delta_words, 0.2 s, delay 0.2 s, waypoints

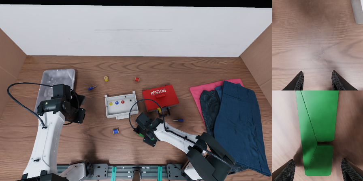R 97 862 130, 1 100 -1, 45 0 89, 53. L -274 707 207, -1 99 17, 98 4 -18, 32. Camera 876, 1 89 45, 100 -1 0

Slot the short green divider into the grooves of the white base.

R right 1 down 5 near 1 tipnear 1 close 2 L away 1 ccw 1 open 1
